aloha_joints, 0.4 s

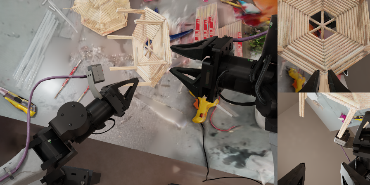R joints 6 75 91 -62 -57 82, 268 -61 415, 29 87 -40, -62 -14 -77, 41. L joints -38 49 21 21 -2 -60, 264 28 265, 80 -60 -11, -22 -46 86, 9. Camera 57 -20 835, 31 5 -95, 15 -99 0
[-0.670, 0.854, 0.375, 0.367, -0.029, -1.049, 0.10, 0.104, 1.304, 1.587, -1.089, -0.989, 1.430, 0.46]

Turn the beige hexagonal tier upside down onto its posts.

[-0.709, 0.872, 0.380, 0.542, -0.115, -1.127, 0.00, 0.110, 1.298, 1.575, -1.060, -1.020, 1.458, 0.45]
